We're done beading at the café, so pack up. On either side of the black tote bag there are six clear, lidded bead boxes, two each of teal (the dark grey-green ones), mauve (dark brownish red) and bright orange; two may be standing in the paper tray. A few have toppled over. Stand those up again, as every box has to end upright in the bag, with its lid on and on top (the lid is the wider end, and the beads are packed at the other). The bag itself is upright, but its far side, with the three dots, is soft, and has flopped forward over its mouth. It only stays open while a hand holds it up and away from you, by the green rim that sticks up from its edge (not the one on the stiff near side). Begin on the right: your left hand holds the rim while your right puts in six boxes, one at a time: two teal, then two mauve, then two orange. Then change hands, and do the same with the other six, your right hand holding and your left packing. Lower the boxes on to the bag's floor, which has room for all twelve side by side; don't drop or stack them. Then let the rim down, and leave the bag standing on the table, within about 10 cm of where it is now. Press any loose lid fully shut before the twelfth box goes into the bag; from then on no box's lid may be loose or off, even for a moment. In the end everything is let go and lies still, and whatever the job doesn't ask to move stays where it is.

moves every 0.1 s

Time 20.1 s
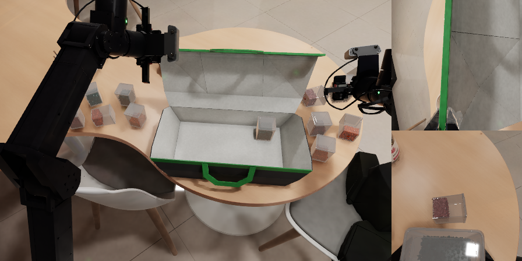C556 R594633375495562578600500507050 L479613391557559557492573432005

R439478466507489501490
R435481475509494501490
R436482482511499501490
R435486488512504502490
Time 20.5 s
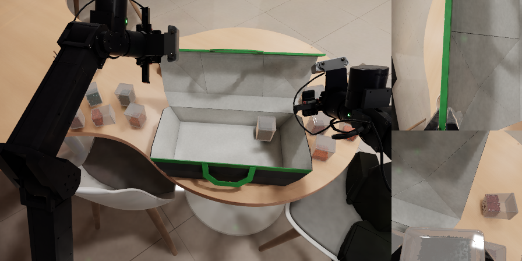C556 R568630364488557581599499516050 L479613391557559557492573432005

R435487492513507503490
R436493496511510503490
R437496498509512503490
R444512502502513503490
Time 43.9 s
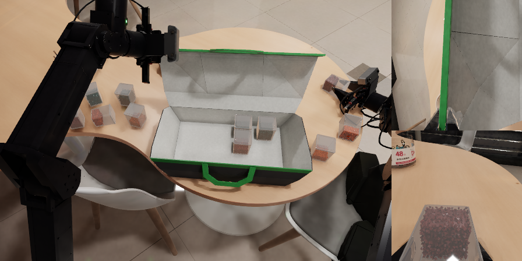C556 R617669409436514576576500565048 L479613391557559557492573432005

R501472500496500497490
R493456486492499493490
R486442473491498489490
R477445460489504487490
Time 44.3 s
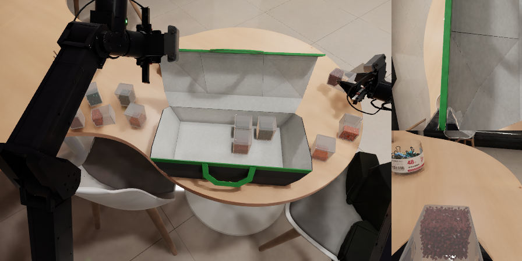C556 R614654403438529573577502564048 L479613391557559557492573432005

R471460453486511486490
R467472451484517487490
R467473451484521487490
R468474451483524489490
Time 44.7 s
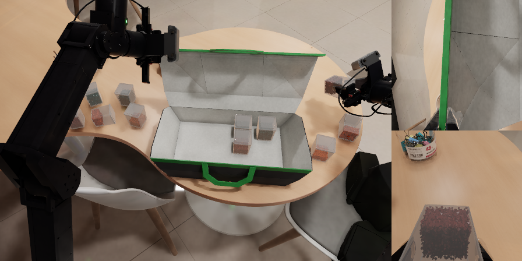C556 R600642383461554574589500546048 L479613391557559557492573432005

R467477452482525491490
R463481453479525493490
R460483454476524495490
R455486457474523496490
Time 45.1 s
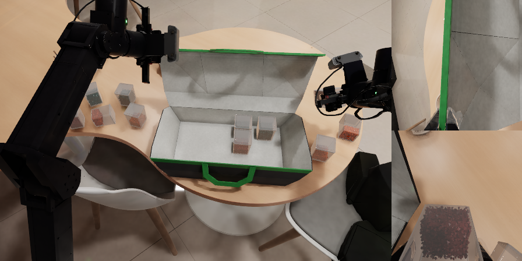C556 R583634367487576564598499520048 L479613391557559557492573432005

R452487459473522497490
R448493462472520498490
R448501464470519500490
R451523467469516500490
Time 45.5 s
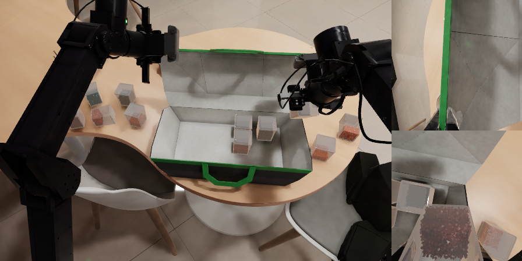C556 R561632355499594535600501500048 L479613391557559557492573432005

R455536469469513500490
R465545477474509500490
R472547484479507501490
R481538491486504501490
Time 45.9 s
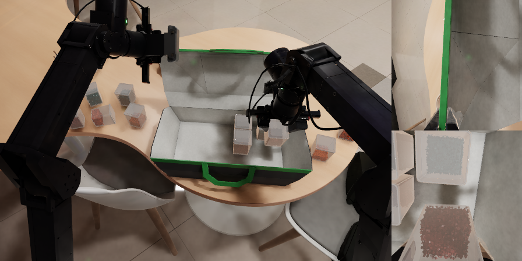C556 R548649348501600505600500491048 L479613391557559557492573432005

R487529495491503500490
R494514497496501500490
R498506498
hold
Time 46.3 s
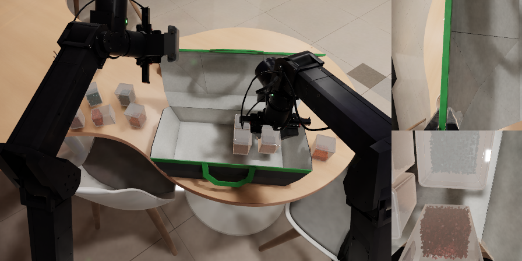C556 R545654347500600500599500489048 L479613391557559557492573432005

R501500498
R501499498
R501499498
R501499498
R501499499
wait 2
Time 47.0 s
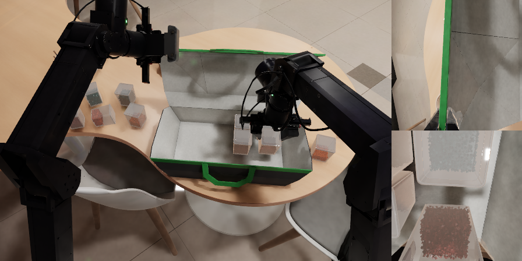C556 R545654347501600499599499489048 L479613391557559557492573432005

hold
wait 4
R501514504495500501490
R502528509490500501490
R501534510490500501490
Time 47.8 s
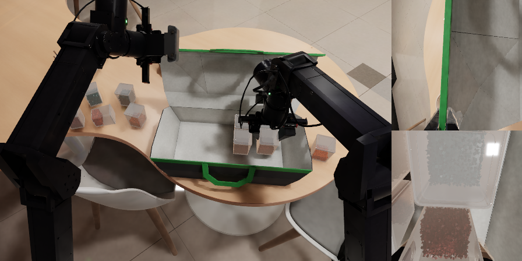C556 R545660350500600492599499488048 L479613391557559557492573432005

R502529510493500500490
R500513507
R498506502
R498502499
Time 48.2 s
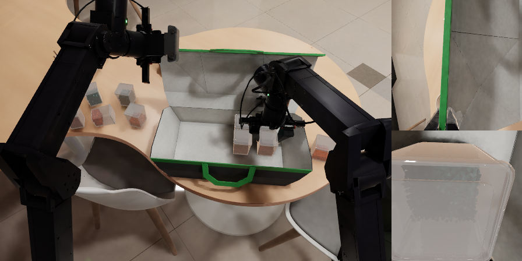C556 R547665352500599489599498487048 L479613391557559557492573432005

R498502498
R498502498500499501514
R498502498500499501509
R498500500500499501506
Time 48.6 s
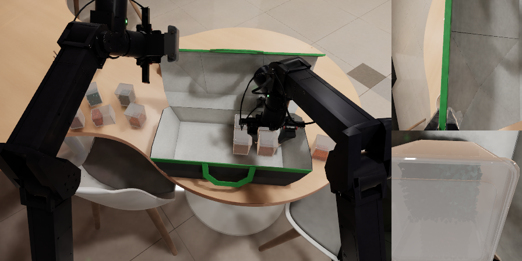C556 R547666352500599489599498487058 L479613391557559557492573432005

R498499500
hold
hold
R499486496500499500506
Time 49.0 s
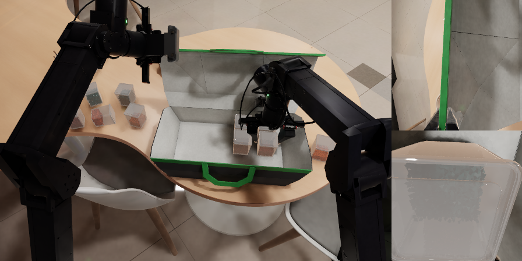C556 R546665352500599489599499488058 L479613391557559557492573432005

R499470493500499500507
R502457483504498500511
R506454473506496499507
R517458473508486499508
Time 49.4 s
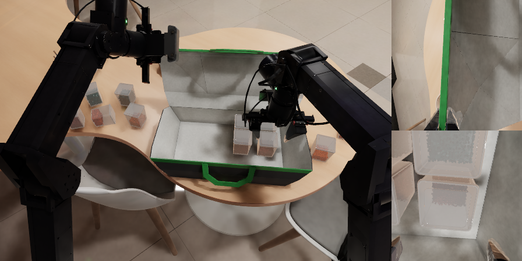C556 R547650344499600494600501493070 L479613391557559557492573432005

R528463477509476499505
R541475486510470499505
R550484494511467499500
R552497502510466500500
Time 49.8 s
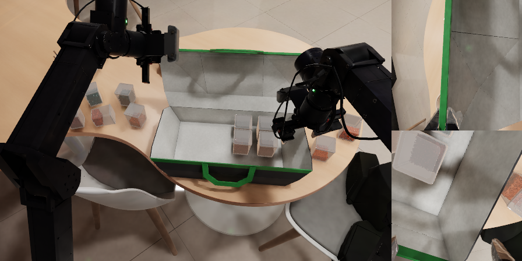C556 R562640338498600505596500528076 L479613391557559557492573432005

R552504507510465501500
R542509511507464502500
R534511513505463502500
R525513514503462502500
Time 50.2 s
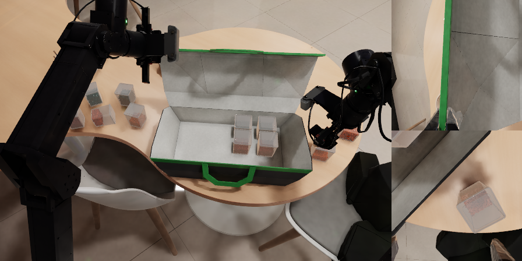C556 R578643340492599510576500565076 L479613391557559557492573432005

R523515514501462501500
R519514514501464500500
R517513511500466500500
R512511508500473500500
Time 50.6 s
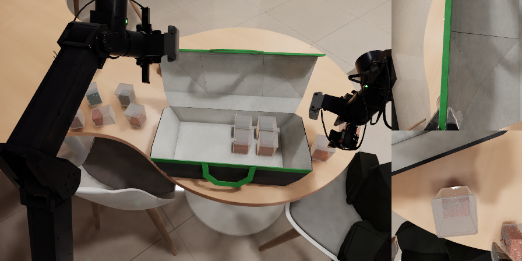C556 R585648344488599506543499590076 L479613391557559557492573432005

R508509506500478500500
R504505504500488500500
R501503502499495500500
hold
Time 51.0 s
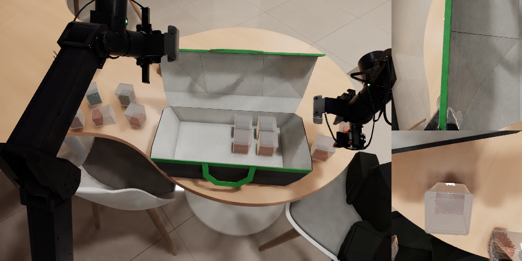C556 R587649346488599505529499596076 L479613391557559557492573432005

hold
hold
hold
hold
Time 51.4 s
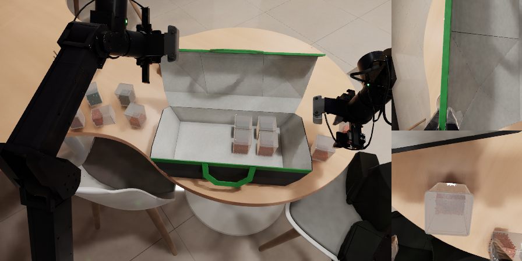C556 R587650346488599504529500596076 L479613391557559557492573432005

hold
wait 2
R502513500
R504526501
R500535503
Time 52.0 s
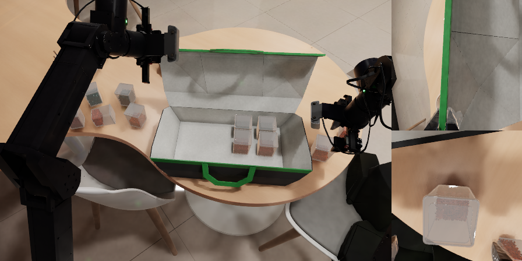C556 R587656345488599502529501596076 L479613391557559557492573432005

R495536505
R492530505
R491523505
R495513504502501500484
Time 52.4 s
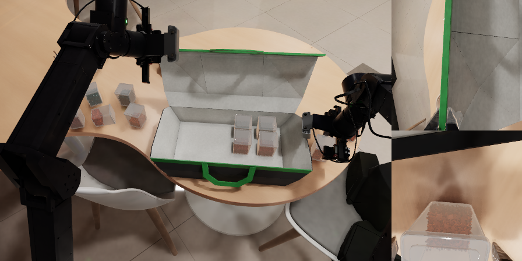C556 R585666346487599503529501596073 L479613391557559557492573432005

R498507503501501500484
R500503502501501500466
R500502501500501500474
R500501500500501500486
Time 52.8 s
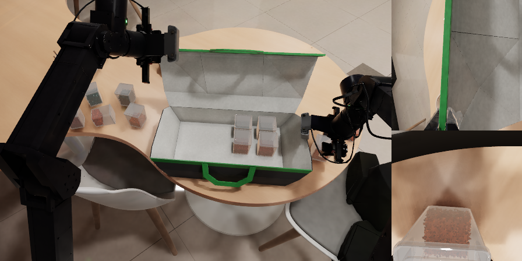C556 R585667346487599504529500596048 L479613391557559557492573432005

R500501500500501500488
R500501500500501500488
R500501500500501500488
R500486498502503504490
R499470496503505508490
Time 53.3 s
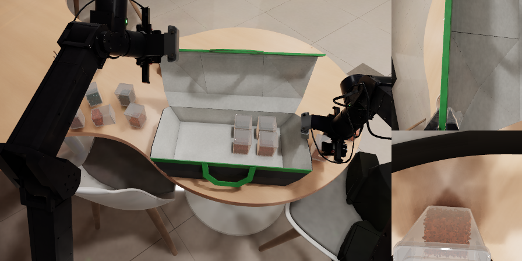C556 R585666346485599504531500595048 L479613391557559557492573432005

R496447493505515511490
R495432492506523512490
R491433492504528508490
R488441493501530505490
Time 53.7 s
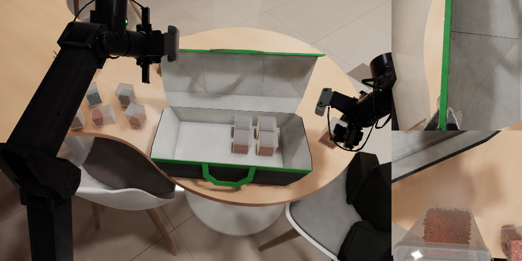C556 R584643344479596516556498583048 L479613391557559557492573432005

R476458493501532504490
R465469492501534504490
R451482494503535504490
R445491497505537504490
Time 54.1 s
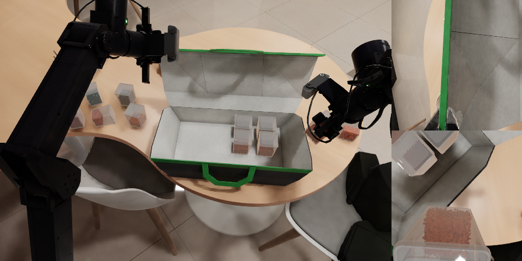C556 R569634341484596525584500554048 L479613391557559557492573432005

R439499498506537503490
R437503500506537503490
R438512499502535502490
R440518497498534501490
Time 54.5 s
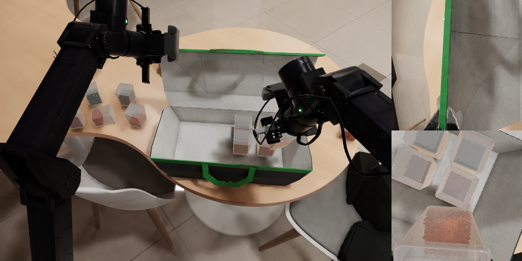C556 R544638338495595530598500518048 L479613391557559557492573432005

R448526495492529500490
R454528492489524500490
R469524493489516500490
R480519494490511500490
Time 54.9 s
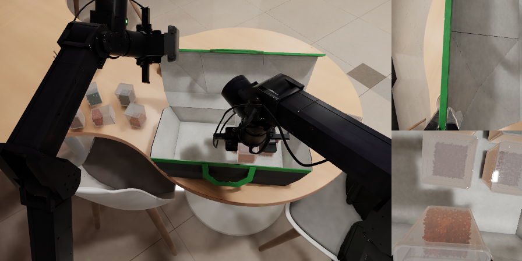C556 R527649336502599516600500493048 L479613391557559557492573432005

R491508497495506501490
R497501499499503500490
R500496501
R500496501
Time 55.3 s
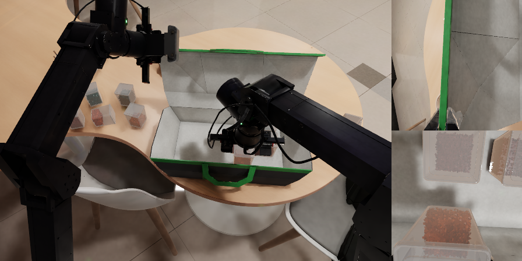C556 R526651335502599512599500489048 L479613391557559557492573432005

R501497502
R501497502
R501497502
R501498501
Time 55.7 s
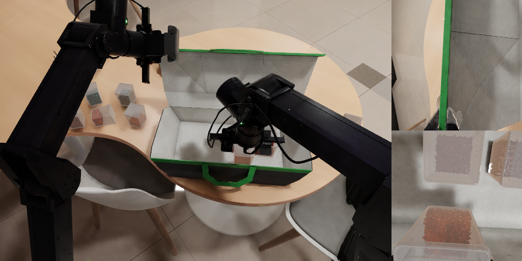C556 R526650335502599513599499489048 L479613391557559557492573432005

hold
hold
R500510503
R500521506
